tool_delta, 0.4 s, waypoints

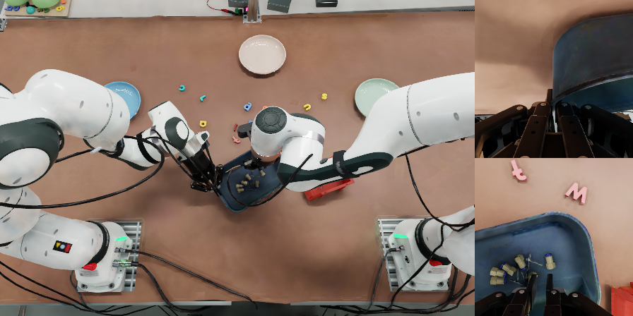R 66 934 294, 0 100 1, 96 -1 29, 16. L -85 975 212, 46 66 -59, 85 -14 50, 5. Camera 1034, -2 94 33, 100 2 0

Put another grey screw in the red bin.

R509476516500498499501 L499500500499501499495
